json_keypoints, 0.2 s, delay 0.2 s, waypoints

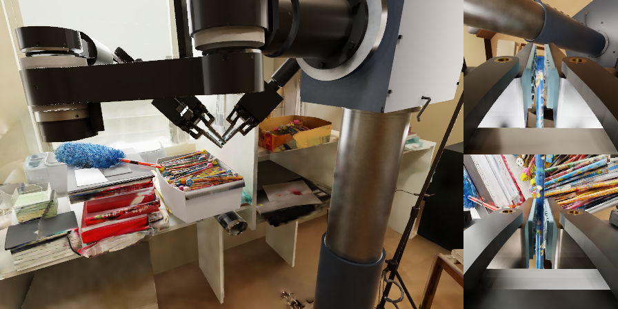R 357 171 298, 37 56 -74, -51 -54 -67, 6. L 288 232 315, -59 -49 -64, 25 64 -72, 7. Camera -302 599 517, 78 -54 -33, -57 -82 0
{"right": {"points": [313.1, 103.2, 386.3, 364.0, 177.9, 306.4, 351.0, 163.9, 289.1]}, "left": {"points": [358.8, 290.1, 391.6, 290.9, 240.4, 305.1, 284.2, 223.1, 324.4]}}

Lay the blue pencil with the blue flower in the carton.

{"right": {"points": [313.3, 103.3, 386.6, 363.3, 177.0, 305.5, 352.2, 165.1, 290.7]}, "left": {"points": [358.7, 290.4, 391.7, 291.8, 242.7, 302.6, 283.5, 221.1, 326.7]}}
